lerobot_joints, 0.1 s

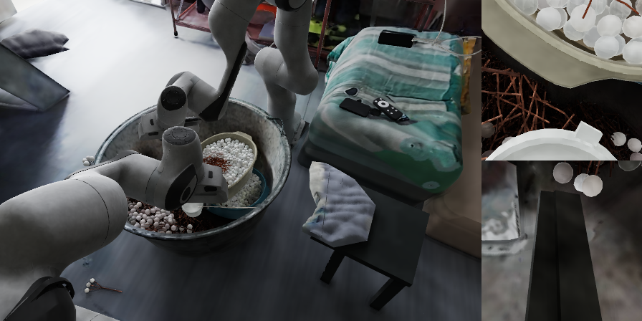R joints -10 -2 -15 -143 -38 136 -1, 278 -126 217, 38 -20 -91, 69 71 13, 35. L joints 7 -20 -7 -153 -2 132 22, 28 100 270, 2 0 -100, -88 -47 -1, 63. Camera -321 485 1065, 29 -57 -77, -89 -46 0
{"right_j1.pos": -9.5, "right_j2.pos": -2.0, "right_j3.pos": -15.1, "right_j4.pos": -143.0, "right_j5.pos": -38.4, "right_j6.pos": 135.6, "right_j7.pos": -0.9, "right_grip.pos": 45, "left_j1.pos": 7.4, "left_j2.pos": -20.4, "left_j3.pos": -6.7, "left_j4.pos": -152.6, "left_j5.pos": -2.1, "left_j6.pos": 132.4, "left_j7.pos": 22.1, "left_grip.pos": 80}

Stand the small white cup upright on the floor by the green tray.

{"right_j1.pos": -9.6, "right_j2.pos": -12.6, "right_j3.pos": -18.1, "right_j4.pos": -143.2, "right_j5.pos": -24.2, "right_j6.pos": 131.2, "right_j7.pos": -18.0, "right_grip.pos": 35, "left_j1.pos": 8.2, "left_j2.pos": -31.2, "left_j3.pos": -3.1, "left_j4.pos": -148.5, "left_j5.pos": -2.0, "left_j6.pos": 117.3, "left_j7.pos": 27.4, "left_grip.pos": 71}
